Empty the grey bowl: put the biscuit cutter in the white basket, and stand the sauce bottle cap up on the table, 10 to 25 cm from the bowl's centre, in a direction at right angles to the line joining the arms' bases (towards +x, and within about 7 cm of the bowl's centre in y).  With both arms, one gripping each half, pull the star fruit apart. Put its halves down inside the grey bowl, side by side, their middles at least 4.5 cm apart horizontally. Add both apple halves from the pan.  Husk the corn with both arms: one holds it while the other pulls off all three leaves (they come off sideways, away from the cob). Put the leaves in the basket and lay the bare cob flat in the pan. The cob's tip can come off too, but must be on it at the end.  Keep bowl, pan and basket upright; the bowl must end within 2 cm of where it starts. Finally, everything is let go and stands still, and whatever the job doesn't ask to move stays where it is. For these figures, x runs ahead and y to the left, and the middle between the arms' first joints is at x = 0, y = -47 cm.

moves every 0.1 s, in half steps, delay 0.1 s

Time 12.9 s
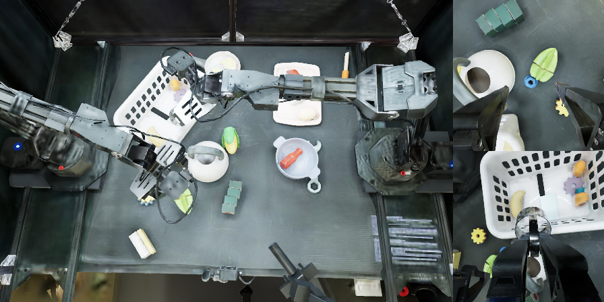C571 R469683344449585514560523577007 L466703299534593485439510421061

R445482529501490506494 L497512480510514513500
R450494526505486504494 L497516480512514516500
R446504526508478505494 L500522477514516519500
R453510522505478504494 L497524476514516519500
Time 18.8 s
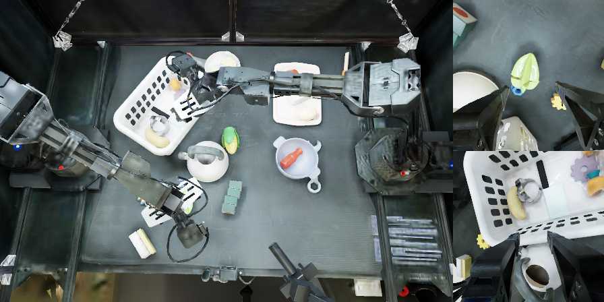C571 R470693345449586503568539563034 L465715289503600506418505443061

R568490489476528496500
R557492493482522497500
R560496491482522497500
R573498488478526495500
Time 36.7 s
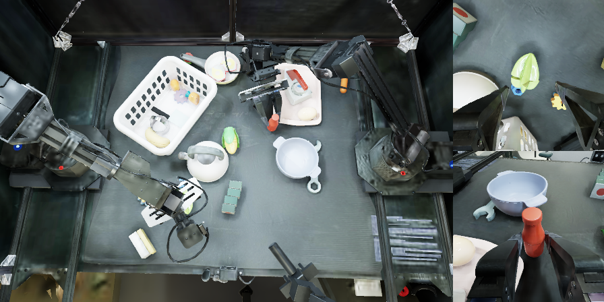C571 R535718348530532410405502469028 L465715289503600506418505443061

R503524498
R504524500
R503524498
R503526498
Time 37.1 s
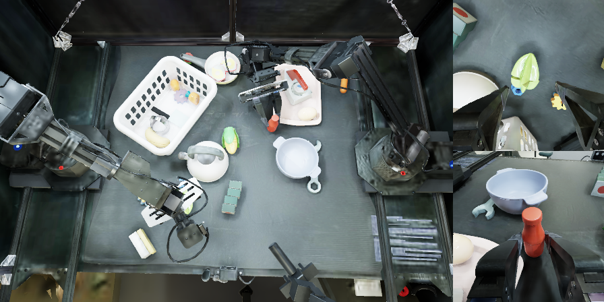C571 R535719348530532410405502469028 L465715289503600506418505443061

R503524498
R503526498
R503526498
R500500500500500500490
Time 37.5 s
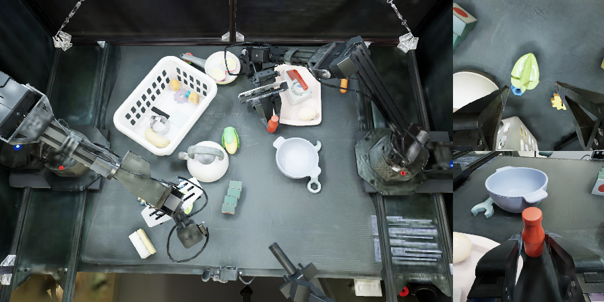C571 R535720349530532410405502469028 L465715289503600506418505443061

R500500500
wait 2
R500502500500500500516
R500504500500500500516
R500504500500500500514
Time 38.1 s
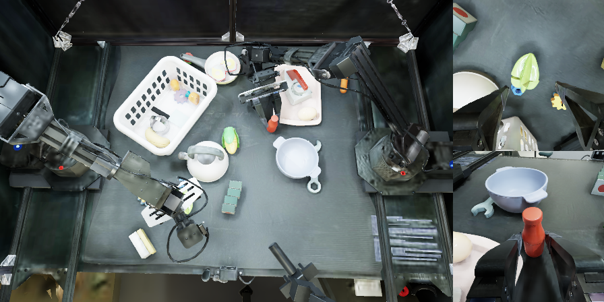C571 R535720349530532410405502469029 L465715289503600506418505443061

hold
hold
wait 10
R500480500 L496498521492508502500
R499460498 L492496540486518504500
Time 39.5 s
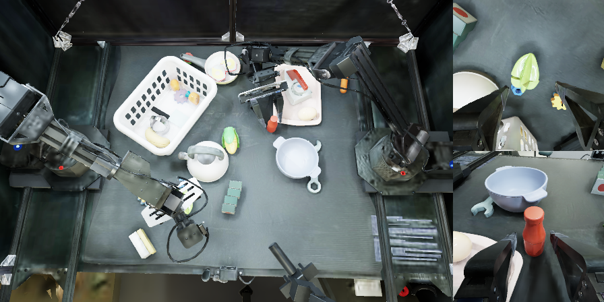C571 R535720349530532410405502469042 L465715289502600505417505444061

R499444498 L494494548485516502500
R499440498 L493496542488510503500
R501448497 L492498529489508502500
R502456496 L493500523492508502500
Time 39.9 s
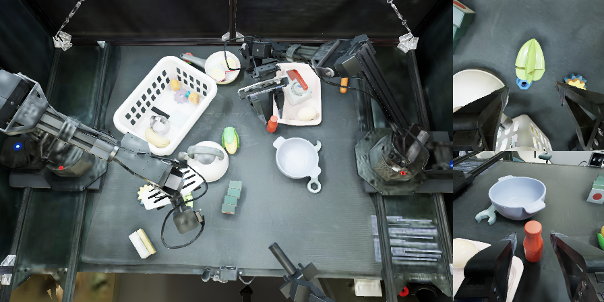C571 R534714349530532410405502469042 L465714296501600498412500453061

R502468496 L495500515496504500500
R503474498 L495500508
R502476496 L497500502
R502474496
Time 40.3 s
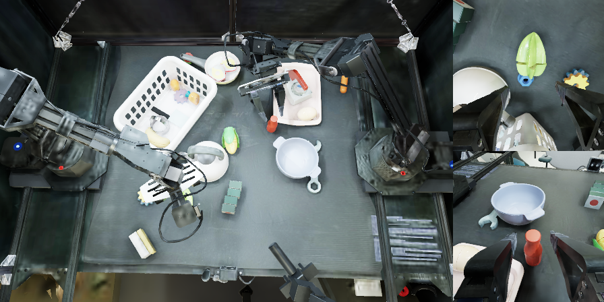C571 R534710349530532410405502469042 L464714298501600495411499455061

R503472498 L497500502
R502472496 L497502502
R502472496
R502480496
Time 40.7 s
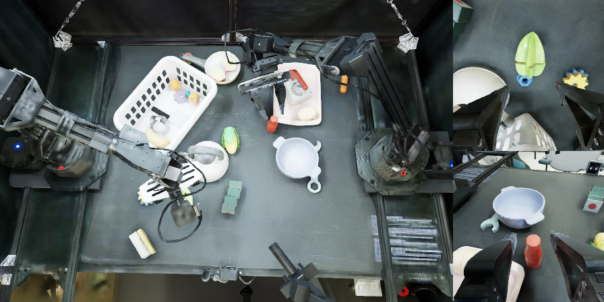C571 R534707349530532410405502469042 L464714298501600495411498455061

R502484496
R502488496
R502490496
R503490498
R502490496
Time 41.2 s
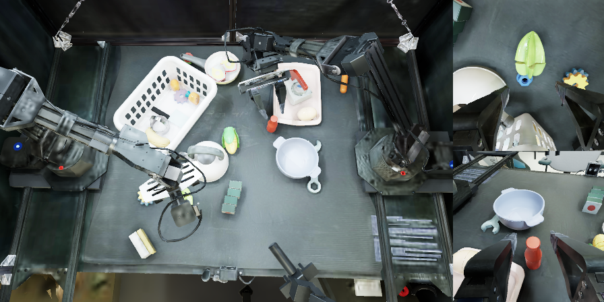C571 R534706349530532410405502469042 L464714298501600495411498455061

R501492497
R502496499
hold
hold
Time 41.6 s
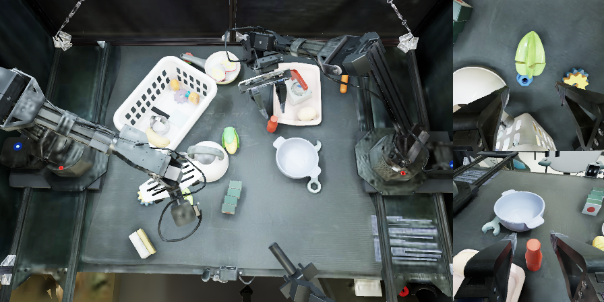C571 R535704349530532410405502469042 L464714298501600495411498455061

hold
L499522498501500494500
L498542497503498489500
L498544497503498489500
L499540494502500492500
L499538494
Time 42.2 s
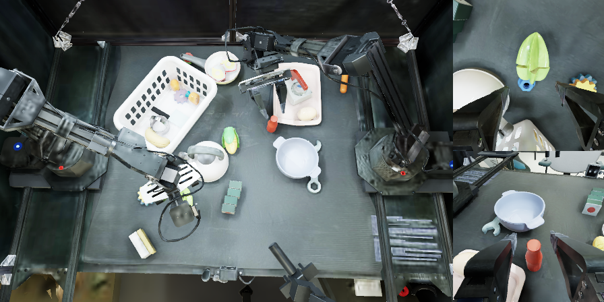C571 R535704349530532410405502469042 L464719299507600495411504454061

L498538497
L495536496
L496526498
L497524495
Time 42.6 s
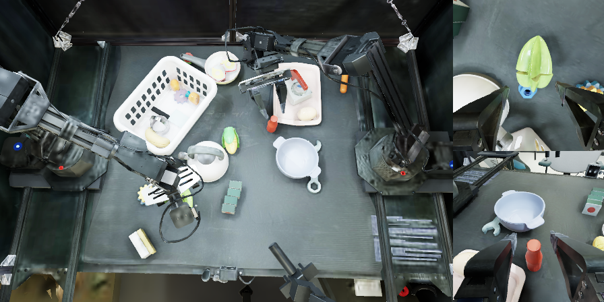C571 R535704349530532410405502469042 L465723299509600495411506454061

L495526496
L496528498
L496528498
L496524498
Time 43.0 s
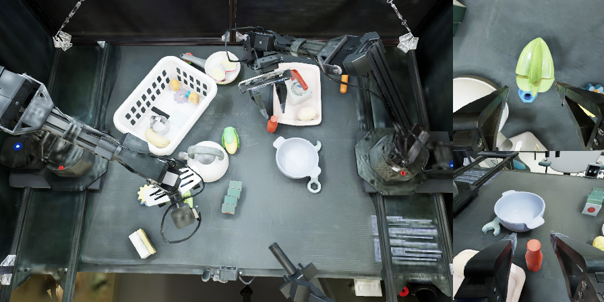C571 R535704349530532410405502469042 L465726298509600495411506454061

L495520496
L493514497
L493512497
L493512497
